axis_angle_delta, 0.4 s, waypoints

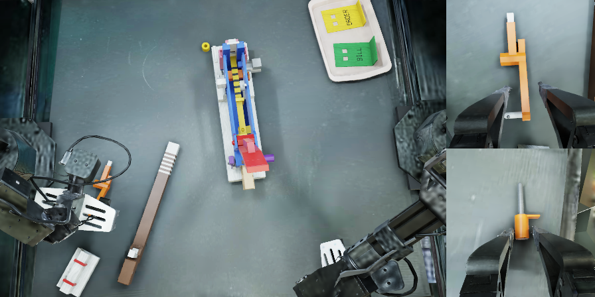R -256 -261 14, 8 -65 -75, -98 -18 5, 19. L -92 269 35, 31 -12 -94, -32 -95 1, 31. Camera -199 8 874, 24 0 -97, -4 -100 -1

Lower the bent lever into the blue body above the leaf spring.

right position: 0.0 0.1 0.0; rotation: 0.05 -0.64 0.77 0.1; gripper: 0.0
left position: 0.1 0.0 0.0; rotation: 0.33 -0.91 0.23 0.3; gripper: 0.0
